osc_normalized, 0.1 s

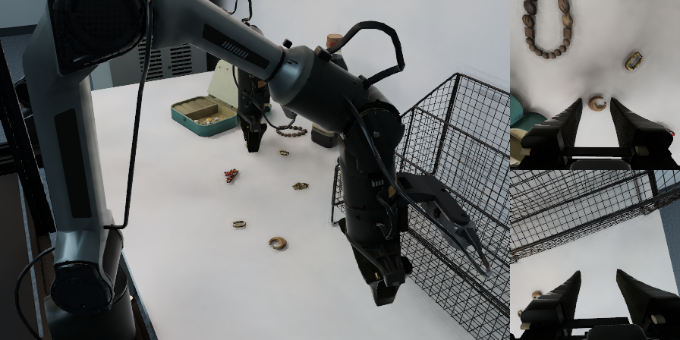R 315 -411 89, 17 -6 -98, -34 -94 0, 59. L 399 100 13, -1 1 -100, -32 -95 -1, 44. Camera -8 -715 507, 38 76 -53, 89 -45 0

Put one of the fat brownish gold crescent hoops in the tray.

[0.000, 0.000, 0.000, 0.000, 0.000, 0.000, -0.19, 0.002, 0.000, 0.003, 0.002, -0.010, -0.001, 0.28]
